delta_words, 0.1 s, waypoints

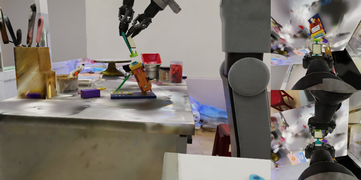R -58 -49 1181, -19 98 6, -37 -2 -93, 34. L -24 -37 1164, -64 72 28, -40 0 -92, 53. Camera 236, 0 18 98, 100 0 0

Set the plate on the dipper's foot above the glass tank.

R left 1 down 1 tipaway 0 close 34 L left 2 down 4 away 2 tipaway 0 close 40
